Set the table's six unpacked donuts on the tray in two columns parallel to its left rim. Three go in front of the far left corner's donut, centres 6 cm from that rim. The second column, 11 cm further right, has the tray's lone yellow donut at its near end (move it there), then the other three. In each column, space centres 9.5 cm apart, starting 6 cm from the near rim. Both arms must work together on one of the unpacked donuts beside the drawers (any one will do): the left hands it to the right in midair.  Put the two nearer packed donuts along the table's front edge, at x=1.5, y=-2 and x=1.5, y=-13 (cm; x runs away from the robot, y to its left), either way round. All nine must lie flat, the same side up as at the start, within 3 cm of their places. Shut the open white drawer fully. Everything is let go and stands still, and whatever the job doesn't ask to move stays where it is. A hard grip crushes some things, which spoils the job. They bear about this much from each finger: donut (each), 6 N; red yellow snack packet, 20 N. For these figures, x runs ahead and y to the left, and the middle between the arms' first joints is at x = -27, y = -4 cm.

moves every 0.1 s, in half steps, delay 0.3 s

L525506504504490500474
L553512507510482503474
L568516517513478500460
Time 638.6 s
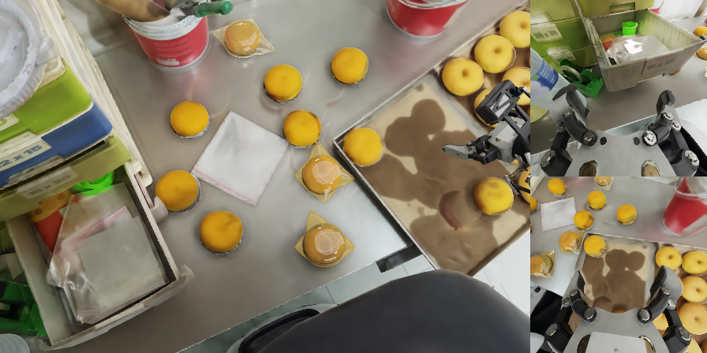C573 R592710341441559555568500573121e625694231 L426704233486528595599501514120e491661122

L564516524514476498469
L556514531514478498460
L544514532512480499467
L535512529510484498479
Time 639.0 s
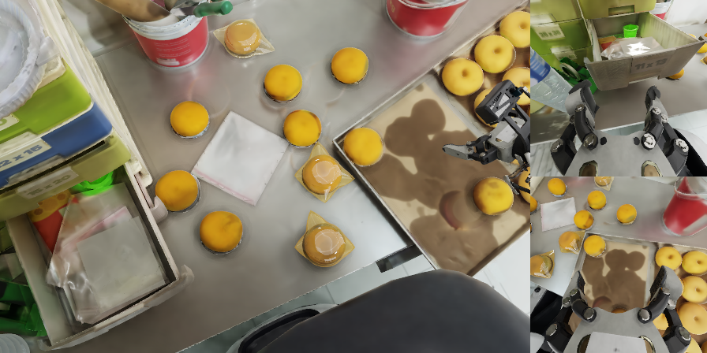C573 R592710341441559555568500573121e625694231 L437707236471520593596503529071e504660126

L520506517505492498493e495502497
L514504516503494499473e481504488
L518506518503496499474
L517506520504496500484
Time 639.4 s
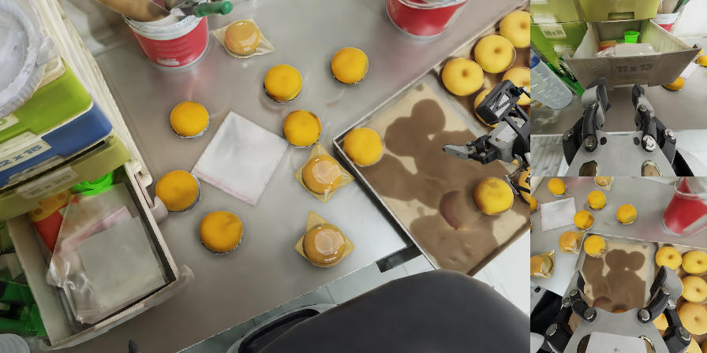C573 R592710341441559555568500573121e625694231 L443709241460514590591501541038e512660131

L511504514504494500500
L509504513e488508496
L508502511503496499500e479508492
L510502512
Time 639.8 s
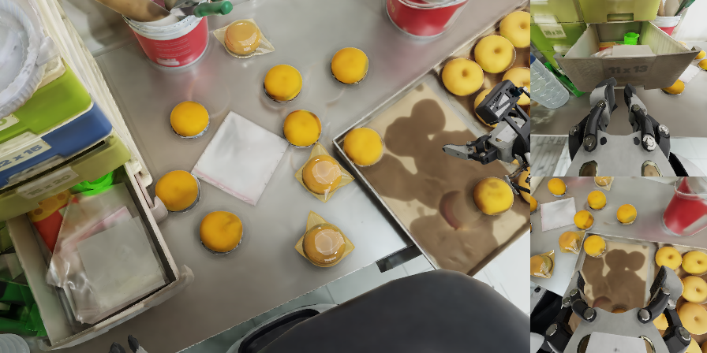C573 R592710341441559555568500573121e625694231 L446710245457512589590501544012e510662131

L510504512502498501500
L508504511502496501500
L504502506
L501500503e488502494
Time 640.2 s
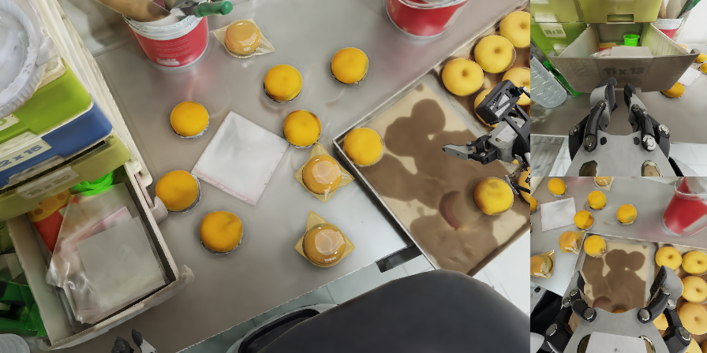C573 R592710341441559555568500573121e625694231 L447711247454511588589500546012e509663131

Le486502493
L504500502
hold
hold
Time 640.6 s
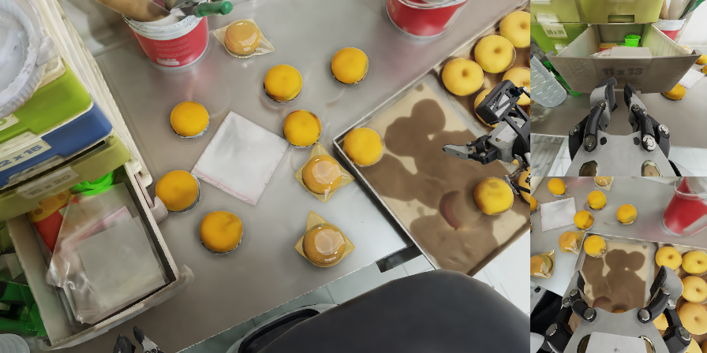C573 R592710341441559555568500573121e625694231 L447711247453511588588500547012e509664131

hold
L495500513
L486500527
L482498536
L481498537
L475498545e474546520
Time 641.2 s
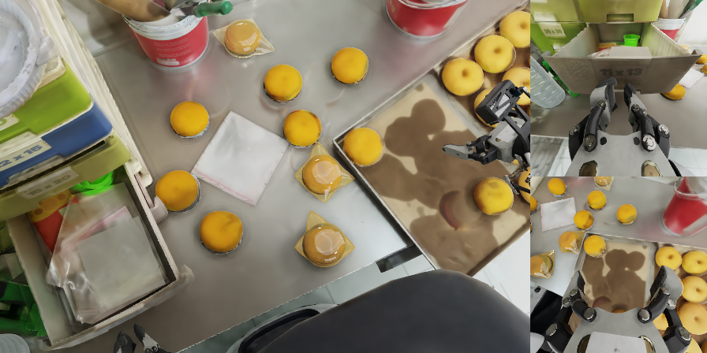C573 R592710341441559555568500573121e625694231 L446711250453511588588500547012e507667132

L470498554e468554528
L469494561
L468494562
L466494561
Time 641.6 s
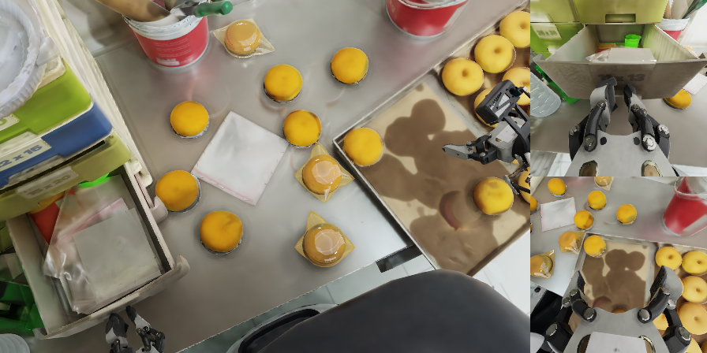C573 R592710341441559555568500573121e625694231 L442712259453512588588500547012e504675137

L466494561
L466494561
L466494561
L466494561
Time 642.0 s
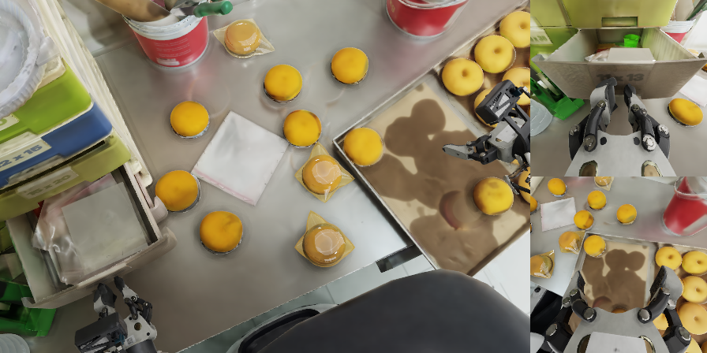C573 R592710341441559555568500573121e625694231 L435712271453512588588500547012e499685146

L466494561
L466494561e461534554
L466494561e459530553
L469494561
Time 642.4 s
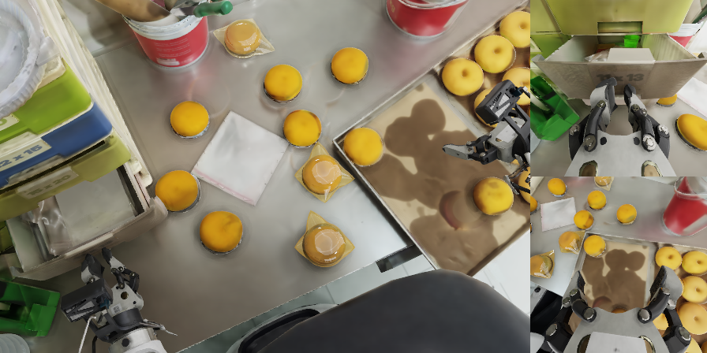C573 R592710341441559555568500573121e625694231 L429712283453512588588500547012e493693157

L473494553
L478496538
L480496530
L482498527
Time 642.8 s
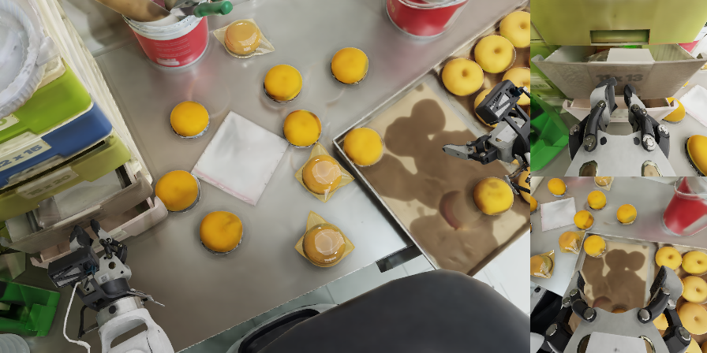C573 R592710341441559555568500573121e625694231 L423711295453511588588500547012e487698167

L484498523
L487498520
L490498515
L491498513
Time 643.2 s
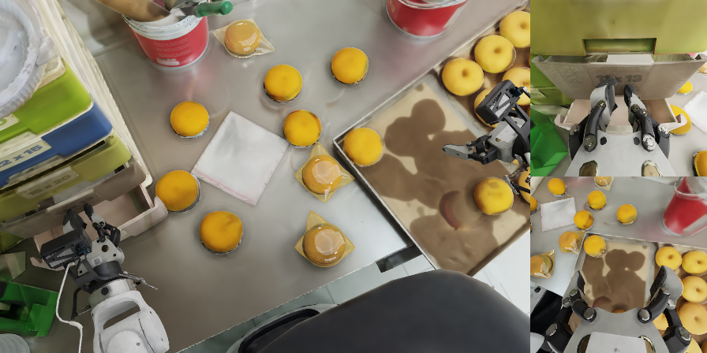C573 R592710341441559555568500573121e625694231 L420711300453511588588500547012e484700173

L491498509
L492498507
L493498510
L495500506
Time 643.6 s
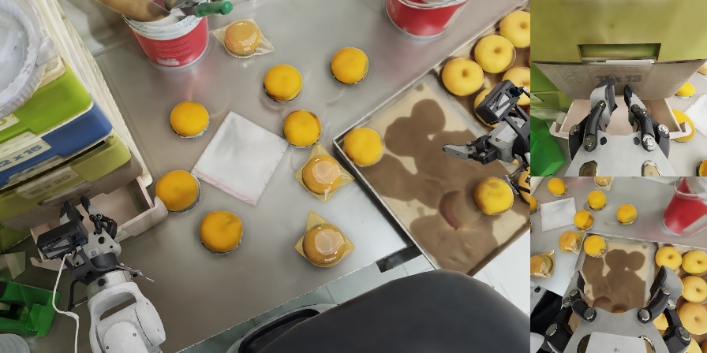C573 R592710341441559555568500573121e625694231 L419711303453511588588500547012e482701176

L495500504
L493500505
L494498504
L496498500
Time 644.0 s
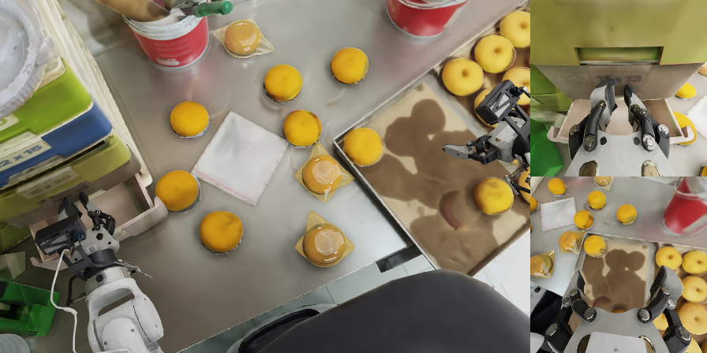C573 R592710341441559555568500573121e625694231 L418711304453511588588500547012e481701177

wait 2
R474506489495496493500 L515498476
R447514480490494488500 L533496454
R432514474489490486493 L546502445
R432514474489490486493e533476515 L551504448
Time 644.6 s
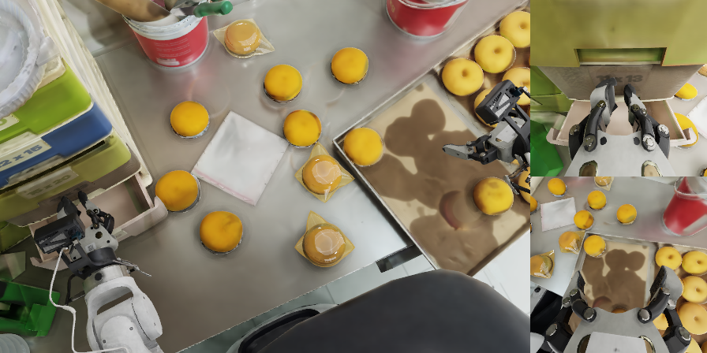C573 R591711340442561554568500573121e626693231 L418710303453510588588500547012e483700175

R431512476489488486492e540470523 L555510458500508500505
R435520469486488484495 L555516467497516501505
R436518472488490485494 L557522477496526503514
R431510476489488486500e526474549 L560524483495534504512
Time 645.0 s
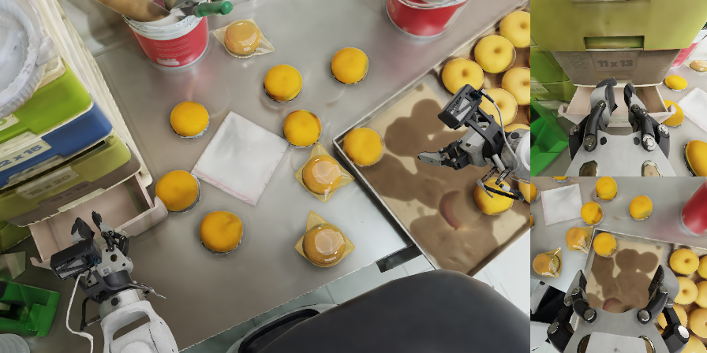C573 R577714336446571545564500577113e629691235 L428711294455510589589500545014e487698165

R431510476489488486494e533464559 L562530489494536504517
R435514474490488484500 L564532494495536504512
R433514473489488486494 L564534497495536504517
R431512476489490486500e505470579 L564538499494534504512
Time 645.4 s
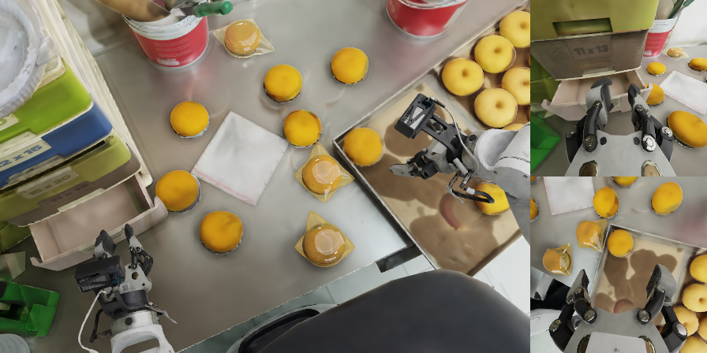C573 R564717330451580535559501580106e633687244 L440715290476512596597503524031e483695156

R433510477489490486494e501464586 L564534501495534504517
R438514477490488484500 L566534502495536504512
R435512478489490486494 L564534501495536504517
R430510478488490487500e450502571 L563534501495536504512
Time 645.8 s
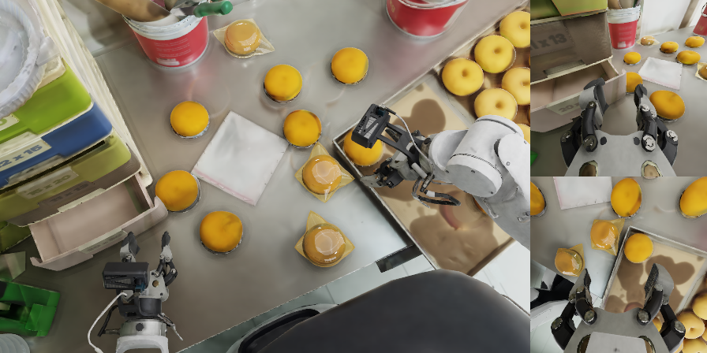C573 R551721324459588524554502584099e632683257 L454722290501515599600506498052e475695154

R436508481490490488494e455494567 L557532502495532504517
R451508486493492487500 L548526502495528504512
R458506490493494492500 L539520502496522503507
R476502494497496496500e490476537 L521510502499512502500
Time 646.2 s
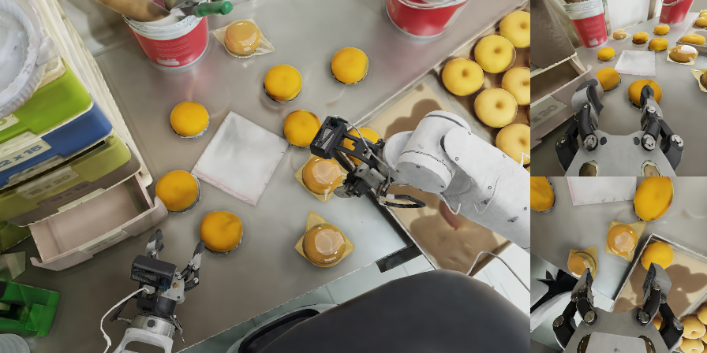C573 R539724319467593514549504587093e626682270 L467729290526519595596509472073e467695155

R493498501e508472524 L520510501499510502511
L522512500499512502510
L521510499499512502506
Re510474516 L516508499499510502500
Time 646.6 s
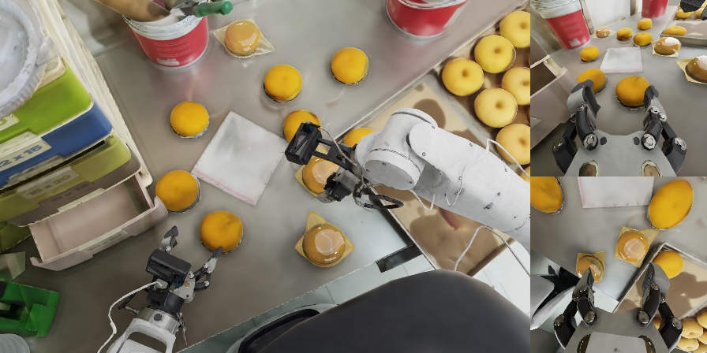C573 R533725317470595510547505588090e621680278 L473732290536521591592510461084e463696158

Re514466521 L513508500499506502500
R503500504 L513508500500506500500
L513506500498506499500
L512506499497506501500
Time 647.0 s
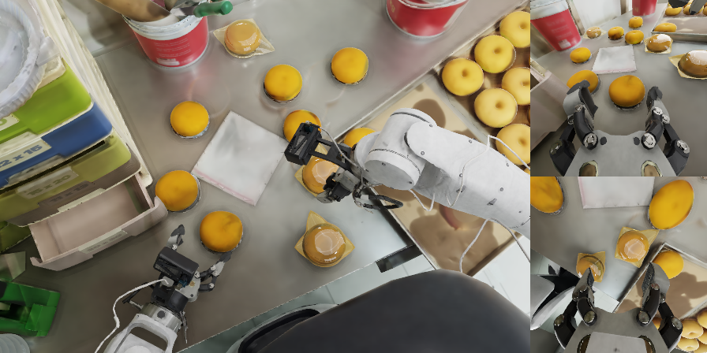C573 R534725318470595511546505588090e623676280 L476734290542522588589511455090e461696160

Re512462520 L512506499500506500500
Re512462520 L507504499
R506498505 L503504499
hold
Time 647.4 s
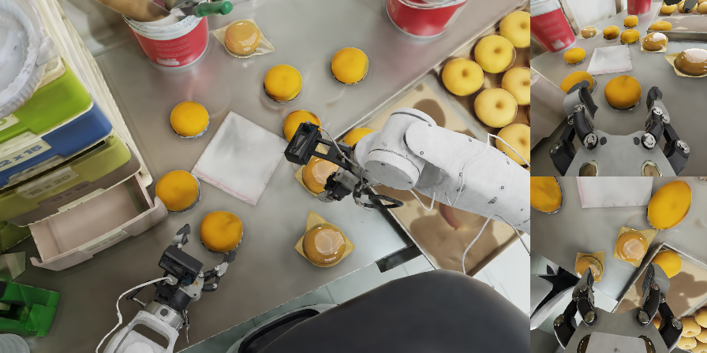C573 R533725317469595510546506588090e624674281 L479735290546522586587510452090e460696161

hold
hold
hold
hold
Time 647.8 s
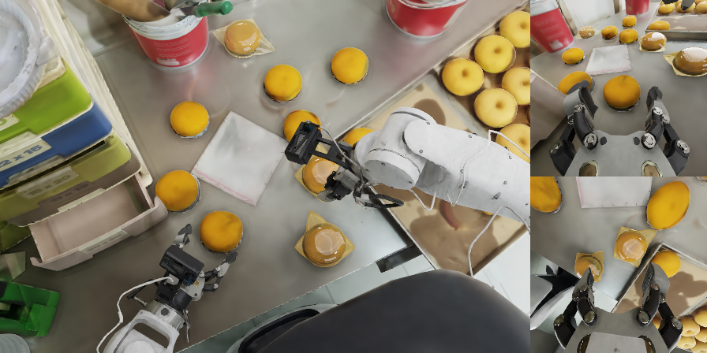C573 R533725317470595511546505588090e625671283 L479735290546522586587510451090e460696161

hold
hold
hold
L506514510
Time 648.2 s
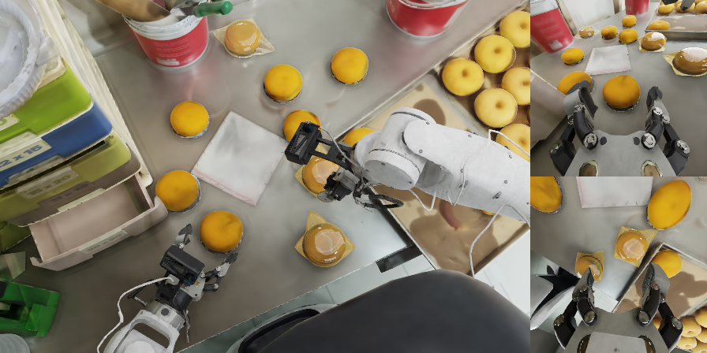C573 R533725318470595511546505588090e625671283 L479735290546522586587510451090e460697162

L509528518
L508518515
L506516514
L508518515
L508520515
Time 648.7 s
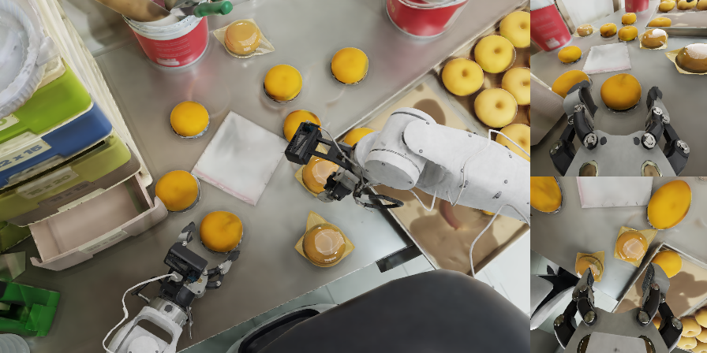C573 R533725318470595511546505588090e625670283 L480739292546522586586510451090e460697164

L505512512
L504510509
L504508509
L504508509
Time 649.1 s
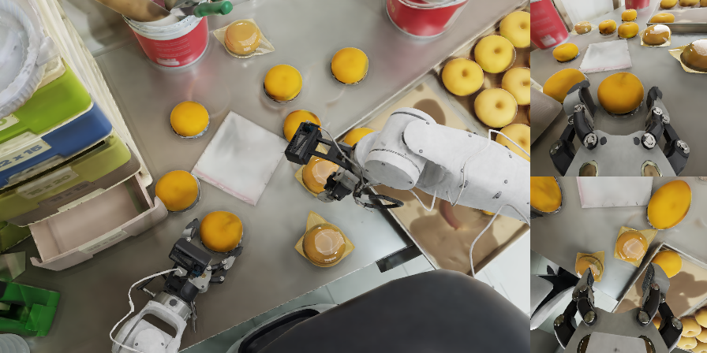C573 R533725318470595511546505588090e625670283 L481742295546522586586510451090e461698167

L504508509
L505508507
L505508507
L504504506
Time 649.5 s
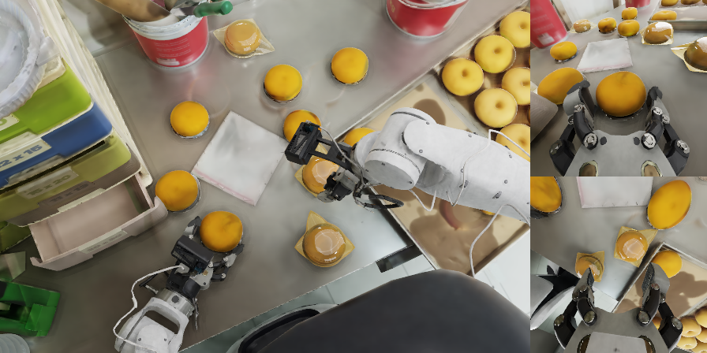C573 R533725318470595511546505588090e625670283 L482744296546522586586510451090e461699169

L501502503500500500495
L502502501500500500495
L502502501500500500494
L502502501500500500494
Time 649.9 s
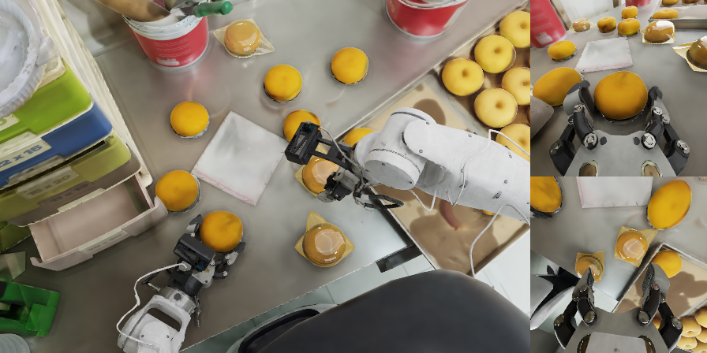C573 R533725318470595511546505588090e625670283 L482745297546522586586510451088e461699171

L501502498500500500494
L503502499498500499494
L503502499498500499494
hold
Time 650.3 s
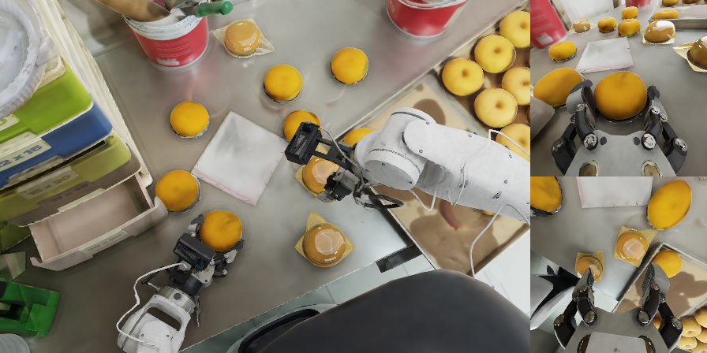C573 R533725318470595511546505588090e625670283 L482745297546522586586511451081e461699171

hold
hold
hold
hold
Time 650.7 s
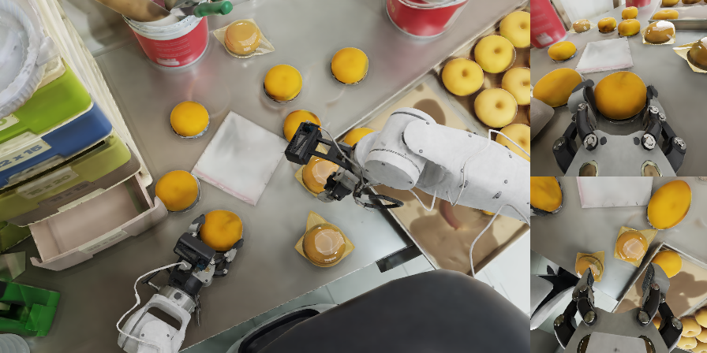C573 R533725318470595511546505588090e624671283 L482745297546522586586510451078e461699170

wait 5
R482500486 L498478499
R464502470 L498452499
R451500459 L507430508
R451500459e469500522 L515422514506498501500
R452500462e468492527 L538440517
R454498463500498500500 L553458523
R471498478 L564474524
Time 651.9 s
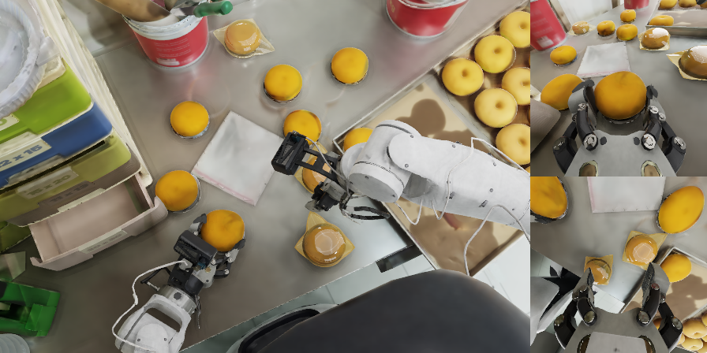C573 R525725311470595511547505588090e620673285 L485737297546525585586509450077e463699168

R489498490 L563482526
Re503474517 L563486526
Re503468520 L563486526
R504498506 L557484525
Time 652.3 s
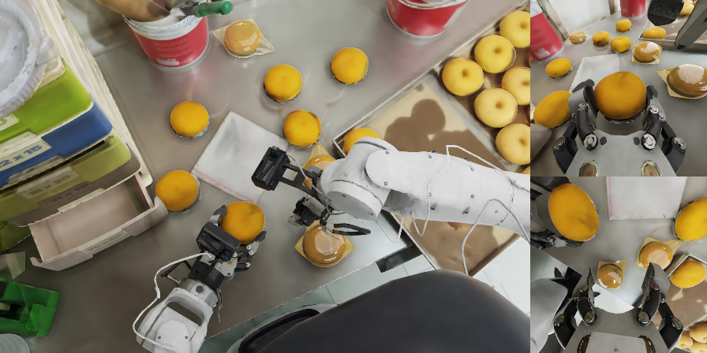C573 R520725306470595510547505588090e616672288 L497733300546524585586510451077e469700169

L547486522
L537486519
Re501474516 L520486514
Re502468519 L513486514
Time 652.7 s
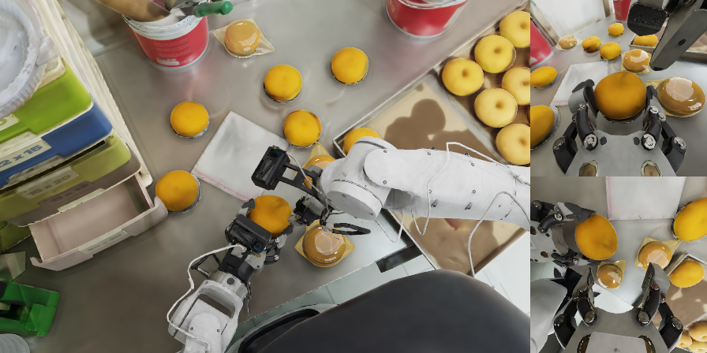C573 R520725306470595511547505588090e616669290 L509733303546524585586510450077e475701172

R504500506 L515488514
L518486514
L513486514
L509486513
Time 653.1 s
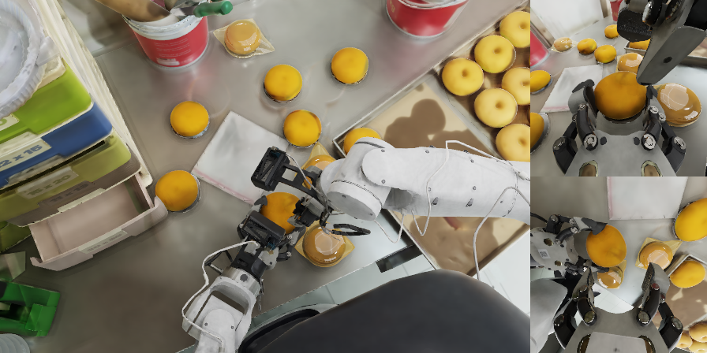C573 R519725306470595510546505588090e616667292 L514734305546524585586510450077e477701174

Re500474513 L507486513
Re500474513 L505486512
R502498505 L507486513
L505486512
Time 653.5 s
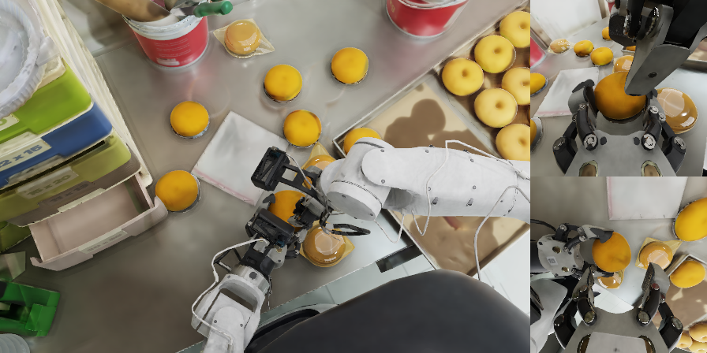C573 R519725306470595510547506588090e616666292 L517734305547524585586509450077e479701175

L502486510
L497486510
L495486509
L495486509
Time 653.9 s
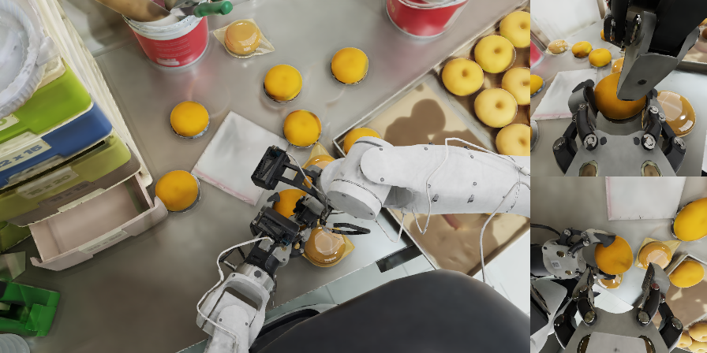C573 R520725306470595510547505588090e616664293 L519733306547524585586509450077e479701175

L497490505
L498492504
L499496502
hold
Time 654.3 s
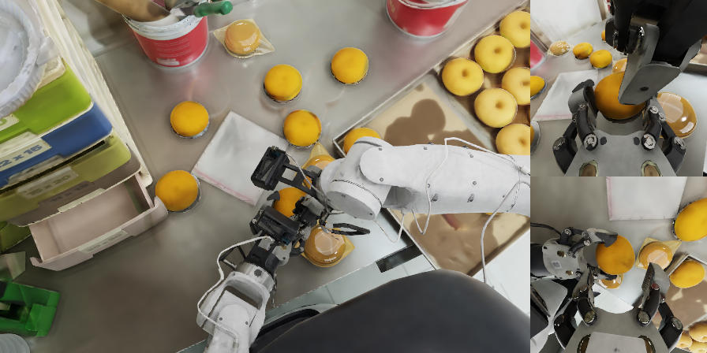C573 R519725306470595510547505588090e616663294 L518732307546523586586510451077e479701176

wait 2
R495518497
R488534496
R492528494
R494524495
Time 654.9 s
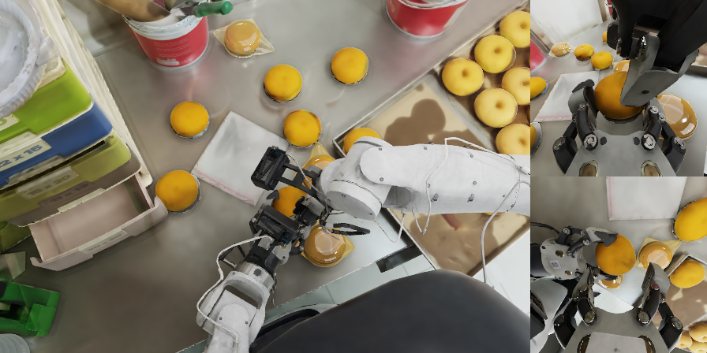C573 R519726307470595511547505588090e616664294 L518732307546522586587510451077e479701176

R491526495
R491528491
R495518493
R496516495e493498505
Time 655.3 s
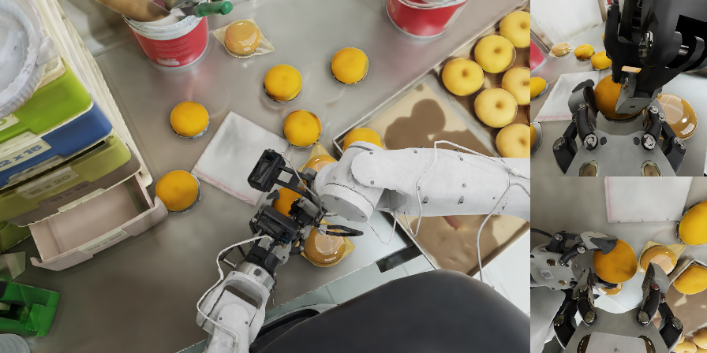C573 R517731307470595511547505588090e614665293 L518732307546522586587510451077e479701176

R493516496e490498506
R495512497
R495510497
R495512497
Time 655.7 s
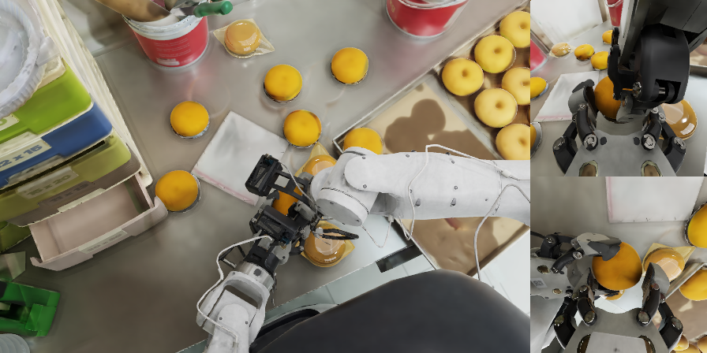C573 R516735306470595510547505588090e613666294 L518732307546522586587510451077e479701176

R493514496
R497510496
R499506497
R499504497
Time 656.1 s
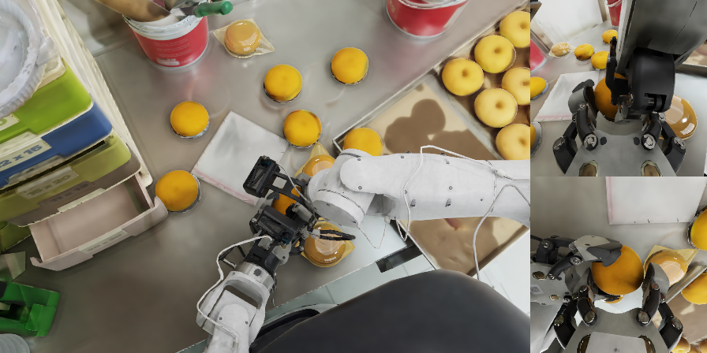C573 R515737306470595510547505588090e612667294 L518732307546522586587510451077e479701176

R499504497
R500502496
R500502496
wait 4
R500500500498500499495
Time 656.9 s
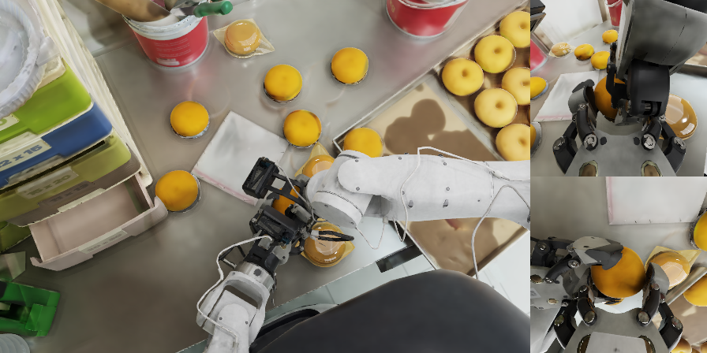C573 R515737305470595510547505588090e612667294 L518732307546522586587510451077e479701176

R500500500498500499495
R500500500500500500494
R499498502500500500494
R499498502500500500494
R500500500500500500495
hold
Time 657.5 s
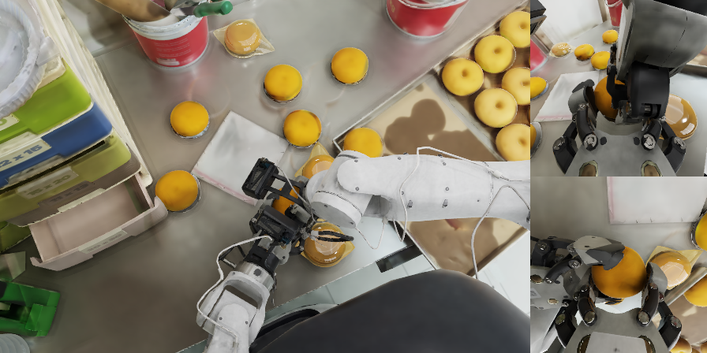C573 R515738305470595510547505588084e612667294 L518732307546522586587510451077e479701176

hold
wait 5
L500500500500500500514
L500500500500500500514
L500500500500500500509
